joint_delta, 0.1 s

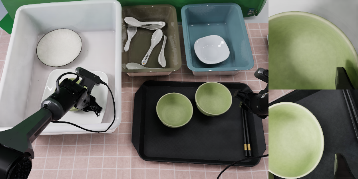R joints -8 81 -50 12 45 11, 303 -306 119, 31 8 -95, -39 -89 -21, 27. L joints -20 97 -57 15 41 -2, 337 219 68, 27 9 -96, -43 -88 -20, 20. Camera -1 -1 882, 43 6 -90, 2 -100 -5

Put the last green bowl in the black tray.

R480484449480557535501 L502500500498486505496
